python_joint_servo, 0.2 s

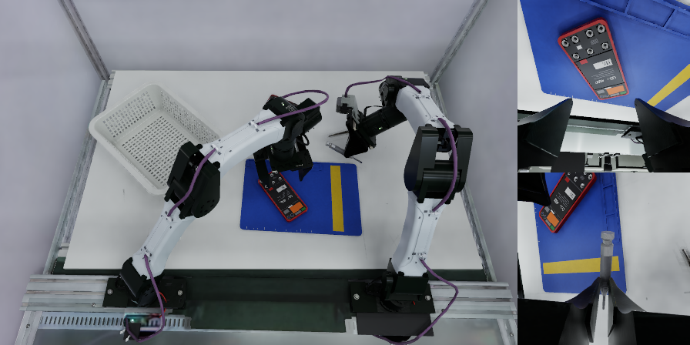R joints -1 124 103 -75 -46 -75, 385 -219 88, -8 72 -69, 93 -20 -32, 14. L joints -47 136 128 -80 -3 -62, 295 -39 84, 5 1 -100, 27 -96 1, 91. Camera -157 15 946, 48 1 -88, 2 -100 -1
right.servo_j([-0.025, 2.167, 1.790, -1.316, -0.798, -1.310])
right.gripper.move(0.014)
left.servo_j([-0.826, 2.366, 2.230, -1.390, -0.059, -1.090])
left.gripper.move(0.091)

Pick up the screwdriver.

right.gripper.move(0.000)
left.servo_j([-0.861, 2.467, 2.378, -1.481, -0.019, -0.492])
left.gripper.move(0.092)
